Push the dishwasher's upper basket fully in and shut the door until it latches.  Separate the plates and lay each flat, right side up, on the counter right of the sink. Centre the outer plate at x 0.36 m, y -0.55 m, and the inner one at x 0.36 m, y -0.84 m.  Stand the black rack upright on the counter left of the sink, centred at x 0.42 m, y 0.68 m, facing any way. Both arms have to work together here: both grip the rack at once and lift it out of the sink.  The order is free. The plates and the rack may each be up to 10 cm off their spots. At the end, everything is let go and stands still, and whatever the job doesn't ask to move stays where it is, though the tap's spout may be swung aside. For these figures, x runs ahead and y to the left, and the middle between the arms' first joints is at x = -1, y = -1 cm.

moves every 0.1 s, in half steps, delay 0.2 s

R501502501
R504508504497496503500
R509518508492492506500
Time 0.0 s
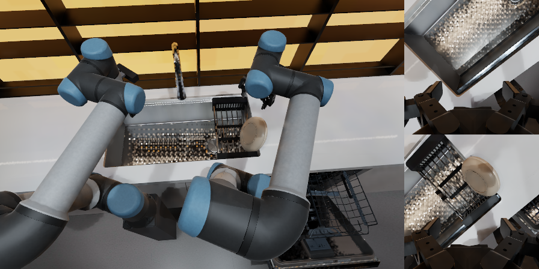C560 R548677388501600503578500437085 L420678378498600499581501441085

R515530511486486512500
R520540513482482516500
R523546516482480522500
R527552517481478526500
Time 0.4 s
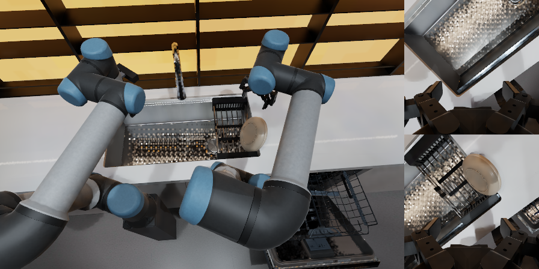C560 R550681389497600497581501442085 L420678378498600499581501441085

R530558517483476530500
R535562516483474536500
R537566516484472540500
R540568516487474546500
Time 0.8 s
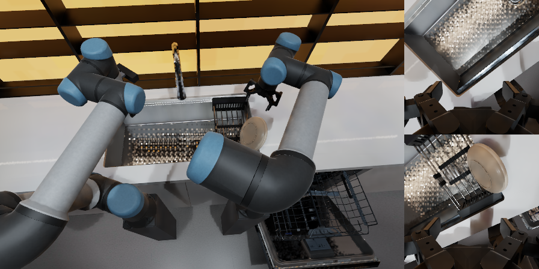C560 R555690393481597484588510454085 L420678378498600499581501441085

R540570513492476550500
R541568511498478552500
R543568510501480555500
R544566508506484555500
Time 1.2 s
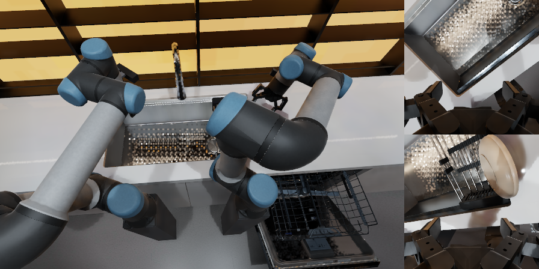C560 R563704396455585472588537469085 L420678378498600499581501441085

R544566506510488556500
R543562504515492555500
R541560503517496555500
R540556501520500552500
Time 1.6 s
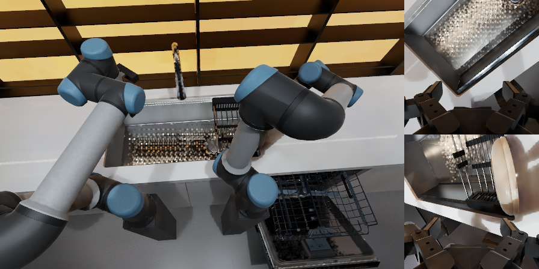C560 R571716397430566471572567480085 L420678378498600499581501441085

R538554500523504549500
R537548499524506542500
R534544499523508537500
R531538499522508532500
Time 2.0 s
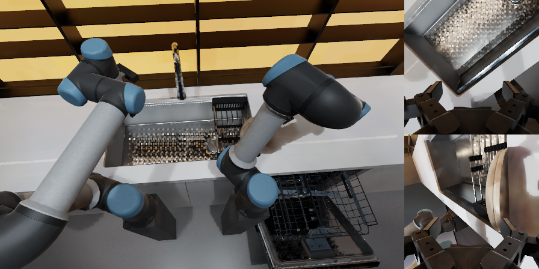C560 R578725397414547479550586488085 L420678378498600499581501441085

R525534499518508528500
R521528498516508521500
R514520497512506517500
R508512497507504510500
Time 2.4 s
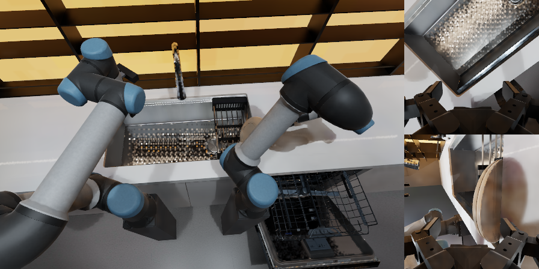C560 R584732397405531490531595500085 L420678378498600499581501441085

R501506499
hold
hold
hold
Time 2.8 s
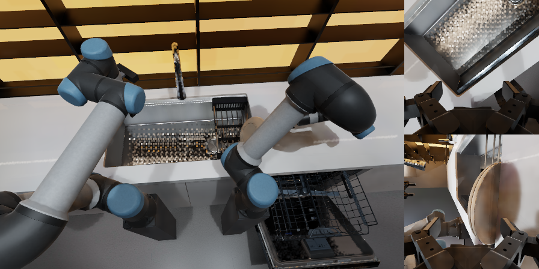C560 R585734397404527492527596502085 L420678378498600499581501441085

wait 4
R490502499500500500460
R483504498500500500460
R477506498500500500460
R480504498500500500474
R482502499500500500488
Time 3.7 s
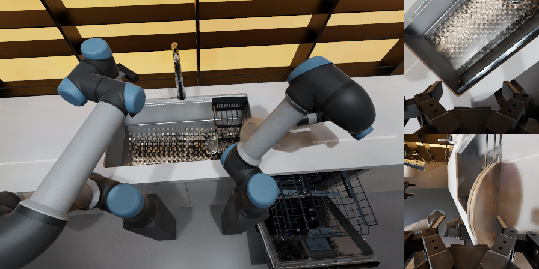C560 R583735397404527492527596502055 L420678378498600499581501441085

R483500501
R483500501
R484500499
R487500499
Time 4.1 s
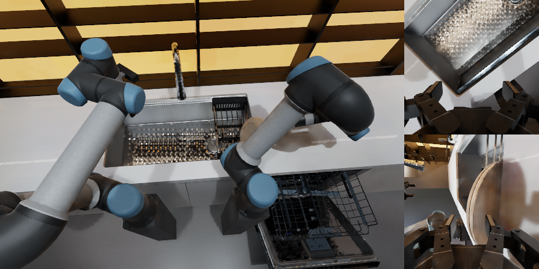C560 R580735397404526493526597502043 L420678378498600499581501441085

R489500500
R489500500
R489500500
R489500500
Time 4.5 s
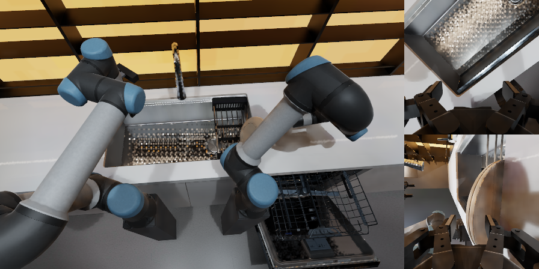C560 R578736397404526493526597502043 L420678378498600499581501441085

R490498502
R492498500
R492498500
R493498499
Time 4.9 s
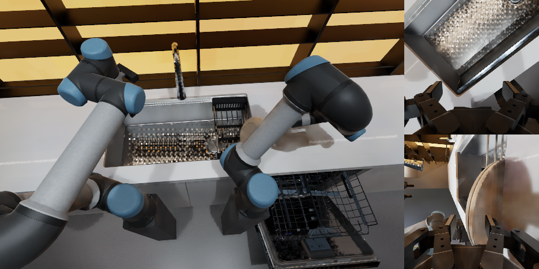C560 R576736397404526493526597502043 L420678378498600499581501441085

R492498500
R493498502
R492498500
R494498500
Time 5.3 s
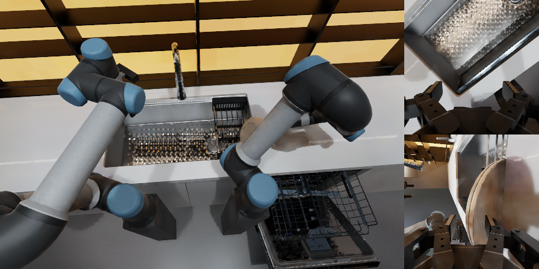C560 R575737396404526493526597502043 L420678378498600499581501441085

R493498499
R493498502
R492500500
R493500502
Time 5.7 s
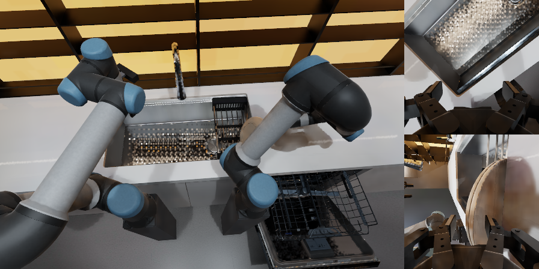C560 R574737396404526493526597502043 L420678378498600499581501441085

R494498500
R497496500
hold
hold
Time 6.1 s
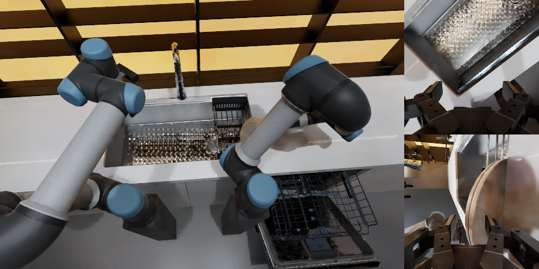C560 R574737396404526493526596502043 L420678378498600499581501441085

hold
hold
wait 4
R500500500500500500460
R500500500500500500460
